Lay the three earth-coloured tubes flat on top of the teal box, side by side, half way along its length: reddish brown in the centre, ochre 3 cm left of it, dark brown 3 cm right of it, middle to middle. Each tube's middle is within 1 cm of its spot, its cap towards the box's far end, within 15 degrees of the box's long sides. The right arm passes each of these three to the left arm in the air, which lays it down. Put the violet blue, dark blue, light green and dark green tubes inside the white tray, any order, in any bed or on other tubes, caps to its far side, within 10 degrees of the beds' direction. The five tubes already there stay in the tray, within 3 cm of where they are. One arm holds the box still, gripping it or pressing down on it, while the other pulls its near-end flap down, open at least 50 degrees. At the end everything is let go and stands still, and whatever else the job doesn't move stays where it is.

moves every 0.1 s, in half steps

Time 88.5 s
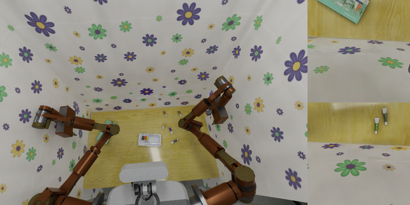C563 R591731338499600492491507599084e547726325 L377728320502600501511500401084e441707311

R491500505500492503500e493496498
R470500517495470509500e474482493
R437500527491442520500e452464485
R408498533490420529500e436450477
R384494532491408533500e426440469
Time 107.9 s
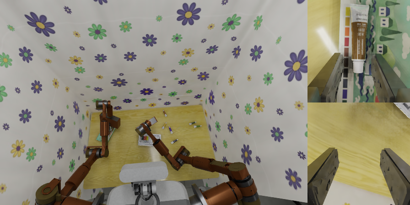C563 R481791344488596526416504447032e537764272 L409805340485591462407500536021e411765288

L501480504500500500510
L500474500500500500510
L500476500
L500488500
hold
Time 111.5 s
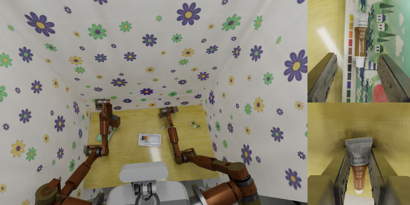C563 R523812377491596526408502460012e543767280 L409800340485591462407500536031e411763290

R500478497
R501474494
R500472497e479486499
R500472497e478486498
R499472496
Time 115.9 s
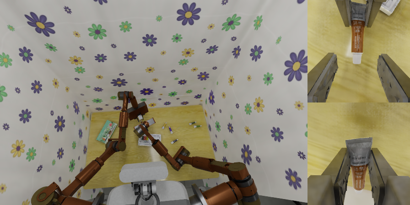C563 R476796347486595529411501454012e537765272 L472789356515595474412501453031e444738294

hold
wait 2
L502514496e501506494
L507542489e500518484
L508546488e500520484
L504524492e501510492
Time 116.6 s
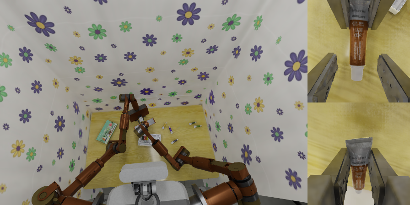C563 R476796347486595529411501454012e537765272 L473796354515595474412501453031e444741292

L500506497
hold
hold
hold
L500500500500500500477
L500500500500500500477
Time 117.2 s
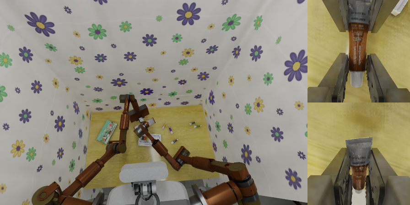C563 R476796347486595529411501454012e537765272 L473796353515595473412501453012e445741292

L500500500500500500495
hold
hold
hold
R500500500500500500519
R500500500500500500519
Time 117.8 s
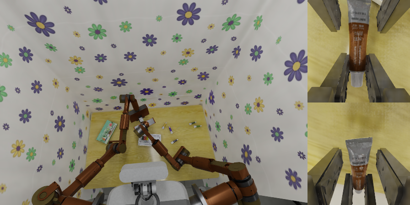C563 R476796347486595529411501454028e537765272 L473796354515595473412501453011e445741292

R500500500500500500505
hold
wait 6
R503488497e498498504
R507462489e496494508
R506458488502502499500e496494508
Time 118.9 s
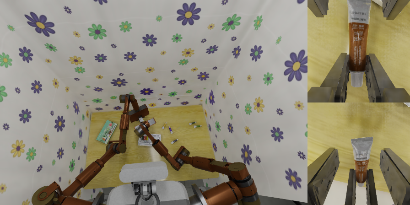C563 R477791345487595529411501454031e537764272 L473796354515595473412501453011e445741292

R501480494e498496504
R500496500
hold
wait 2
L496500501500502500500e498502501
L480502504501506502500e493506501
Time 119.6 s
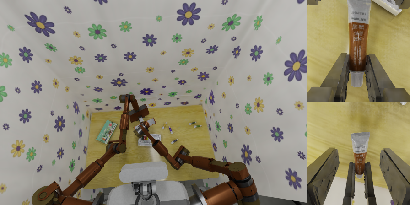C563 R477790345487595529411502454031e537764273 L473796354515595474411501455011e444742292

L460506504501512502500e486514501
L440510502503516500500e478520502
L423512503503520500500e472526500
L410514500501524502500e464528503
L402512497503526503500e460532501
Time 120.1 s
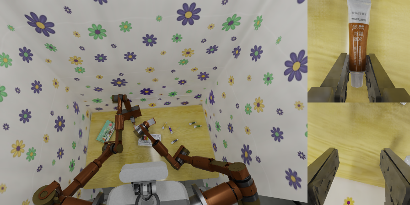C563 R477790345487595529411502454031e537764273 L454798355509596474404502474011e437747292

L395512495501528504500e456534500
L392510490500530503500e452534501
L392506484498532501500e449534497
L394506480497532503500e449534495
L400504478497532503500e451532493
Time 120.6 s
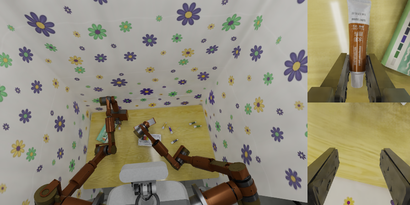C563 R477790345487595529411502454031e537764273 L425800351499596472400500505011e425756292

L406500476497532503500e451532491
L415500474496530501500e454528491
L425498473494526502500e458524490
L437498476494522502500e464522490
L451498481496518501500e470518491
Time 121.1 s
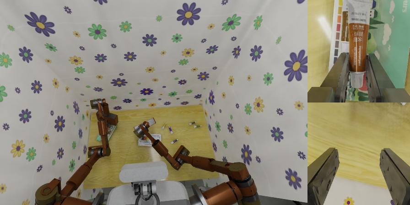C563 R477790345487595529411502454031e537764273 L405799344490595469405500531011e414763289

L465498485498514501500e478514492
L480498491500508500500e488508494
L492500496e494502499
hold
hold
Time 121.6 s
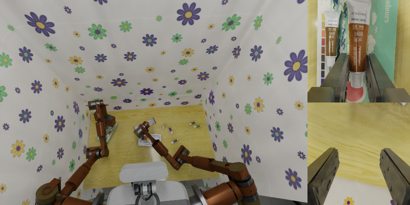C563 R477790345487595529411502454031e537764273 L401799343488594470407500536011e411765288

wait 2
L500516500e501504494
L502546499e502512483
L503552497e502514480
L502526496e501508489
L499504498
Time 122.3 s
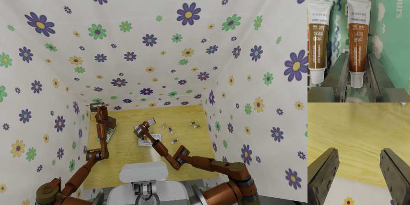C563 R477790345487595529411502454031e537764273 L401807342487594469407499536011e411767285

hold
hold
hold
L500500500502500499509
L501500502502500499509
hold
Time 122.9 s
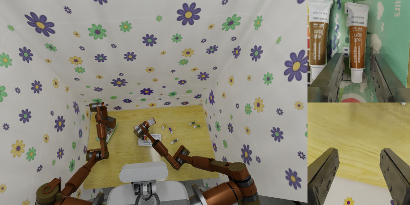C563 R477790345487595529411502454031e537764273 L401807342488594470407499536020e411767286

hold
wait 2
L503490503
L502478506
L502480506
L501480504500500500511
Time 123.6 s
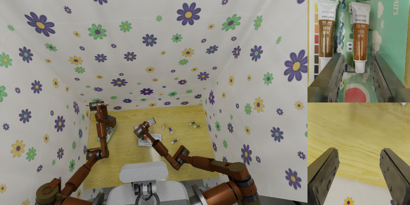C563 R477790345487595529411502454031e537764273 L402804343489595470407500536024e411766287

L501474502500500500511
L500476500
L500490500
hold
hold
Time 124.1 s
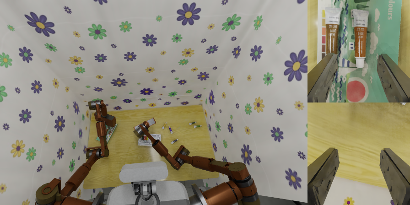C563 R477790345487595529411502454031e537764273 L402800343488595470407500536031e411765288

hold
R506502501500504500500e503502500
R520508502497514500500e507506499
R539518504496528501500e513510500
R555526507496540501500e520516499
R567530507494548499500e524518498
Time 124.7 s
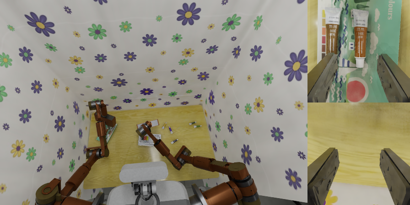C563 R486793346494596529402500478031e540766273 L402800343488595470407500536031e411765288

R577532507494554499500e527520499
R582534506497558500500e530522496
R583532505499558498500e532522495
R581528502500556500500e529520495
R572524501502550499500e527518496
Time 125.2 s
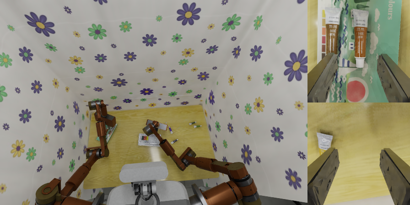C563 R508801347509596526405500533031e548771272 L402800343488595470407500536031e411765288

R561520499502542499500e523514497
R547514498502532499500e517510496
R527508499502518499500e512506498
R510504500500506500500e504502499
hold
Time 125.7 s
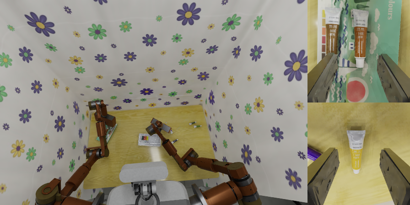C563 R516804347515596525414500551031e551774271 L402800343488595470407500536031e411765288

hold
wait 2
R504516505e506504498
R512548511e518512493
R513554510e522514492
R508526504e512506496
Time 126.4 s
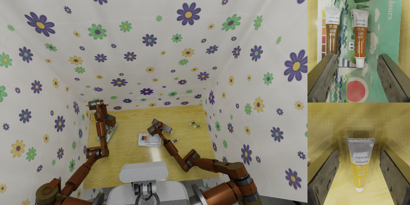C563 R519812349515596524414500551031e554775270 L402800343488595470407500536031e411765288

R503504500
hold
hold
hold
R500500500500500500477
R500500500500500500477
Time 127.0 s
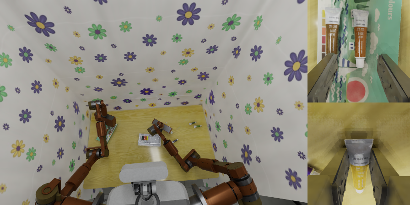C563 R519812349515596524414500551013e554776270 L402800343488595470407500536031e411765288

R500500500500500500494
hold
hold
hold
R499488498500500500504
R497476497
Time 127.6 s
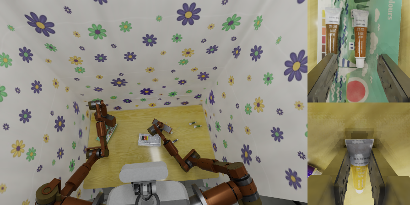C563 R519811348515596524414501551012e554775270 L402800343488595470407500536031e411765288

R497474497
R497474497e479492494
R497472497e479492494
R496472495
R497476497
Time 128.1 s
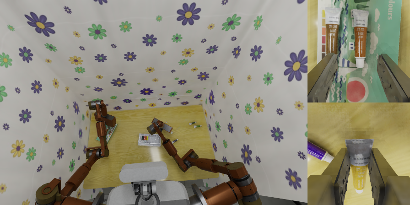C563 R519804348515596524414501551012e550774270 L402800343488595470407500536031e411765288

R499488498
hold
hold
hold
R454494491500480500500e490494500
R357482466503438500500e470482498
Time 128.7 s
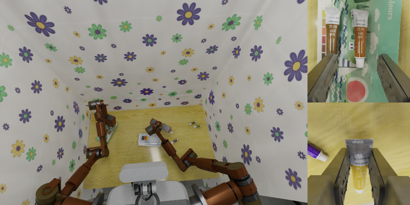C563 R510802345512596526408501539012e549772271 L402800343488595470407500536031e411765288

R296470438506410501500e458474495
R339472440506428501500e466478496
R433488472503470500500e486492498
R491498495
hold
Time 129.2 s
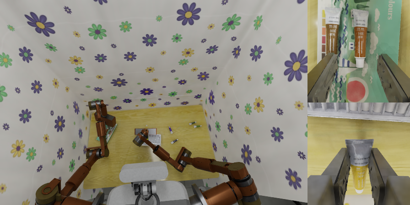C563 R483797336499595532400499499012e542769270 L402800343488595470407500536031e412764288

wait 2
L505500503e501498502
L523498510502498499500e509494505
L548498518502496499500e518488509
L571496525503494497500e524482514
L591494527506494498500e530478515
L607492527506492498500e537472517
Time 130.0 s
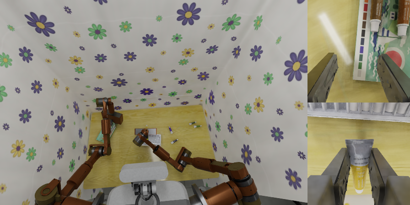C563 R483797336499595532400499499012e542769270 L419799349491596472405500530031e417760291

L618488525503490497500e542466520
L624484520502490496500e543460522
L629482514502488496500e543460519
L630482505502486499500e544460516
L627480498500486500500e544458513
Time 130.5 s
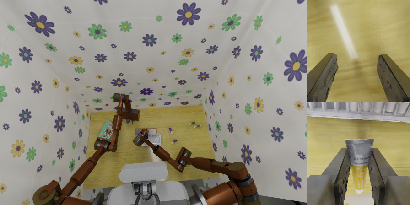C563 R483797336499595532400499499012e542769270 L450796352496596473402501518031e427751296

L619480491500484500500e541460513
L605480487500484500500e538462508
L594482483498486501500e535464508
L580484482497486503500e529466507
L561488484497488503500e524474504
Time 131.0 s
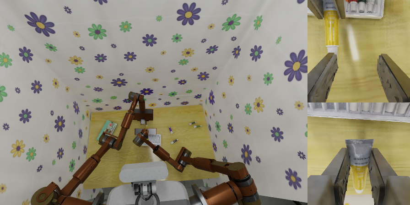C563 R483797336499595532400499499012e542769270 L479791348499596471400500502031e437741298

L544492488498492501500e517482502
L525494493e510492500
L507498497e503498500
hold
hold
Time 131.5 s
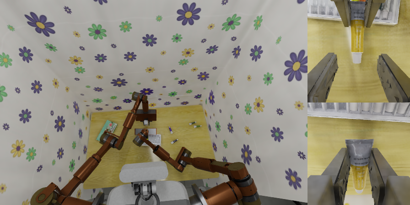C563 R483797336499595532400499499012e542769270 L483790346500595470400500499031e440739298

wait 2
L500514497e499508496
L502542486e497522484
L502548483e498526481
L500526490e500512490
L499506498
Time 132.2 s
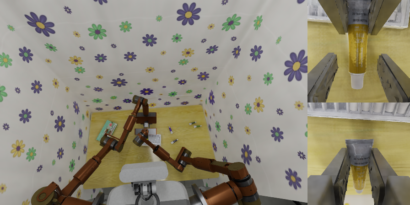C563 R483797336499595532400499499012e542769270 L484798344500595470400500499031e439743296

hold
hold
hold
hold
L500500500500500500477
L500500500500500500477
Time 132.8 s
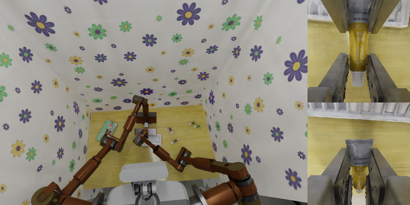C563 R483797336499595532400499499012e542769270 L484798344500595470400500499012e439743296

L500500500500500500495
hold
hold
hold
R500500500500500500515 L500500500500500500505
R500500500500502500515
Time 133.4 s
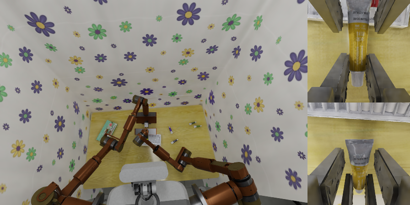C563 R483797336499595532400499499025e542769270 L484798344500595470400500499011e439743296

hold
hold
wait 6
R499488496e497498500
R500462487e490492500
R500458487e487492500
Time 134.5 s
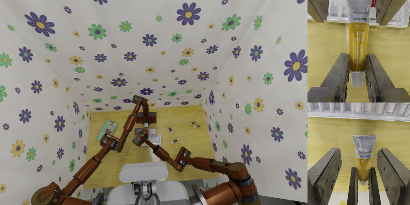C563 R484793335500595531400500501027e541768270 L484798344500595470400500499011e439743296

R498480494e494496499
hold
hold
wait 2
L496500501e500502500
L482500507502504499500e494506499
